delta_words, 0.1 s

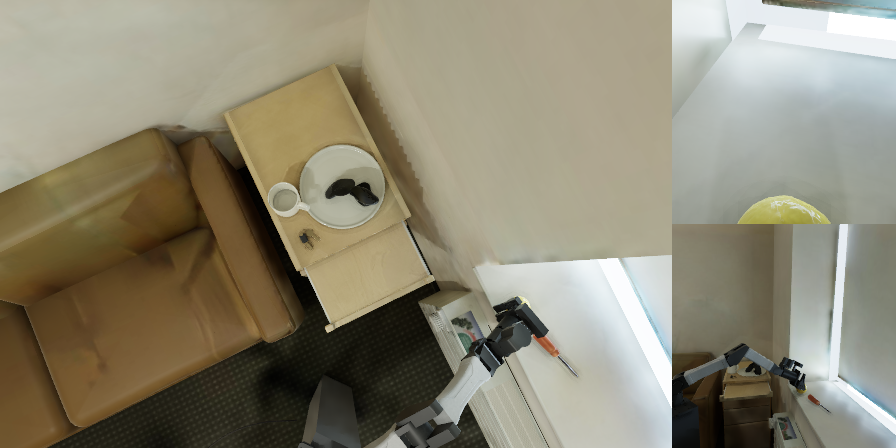R 532 1428 -78, 69 47 55, 63 -1 -78, 60. Camera 1503, 0 99 12, 100 0 0

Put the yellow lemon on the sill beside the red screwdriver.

R right 10 near 9 cw 2 close 41
